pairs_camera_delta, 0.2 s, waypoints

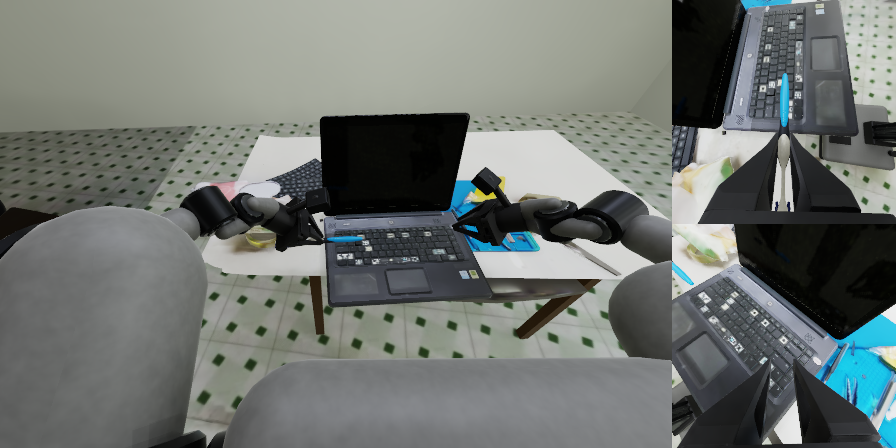R 284 0 623, -56 10 82, 66 -54 52, 26. L -39 33 605, 66 39 64, 10 80 -59, 13. Base. Camera 551, 0 -70 -72

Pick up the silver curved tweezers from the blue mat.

R: position x=+20 y=+0 z=+8 rotation rx=-0.3 ry=+3.4 rz=+2.7 grip=+1 | L: position x=-30 y=+10 z=-1 rotation rx=+0.7 ry=-3.8 rz=-2.5 grip=-7 | base forward=+0 left=+0 turn_left=+0.0
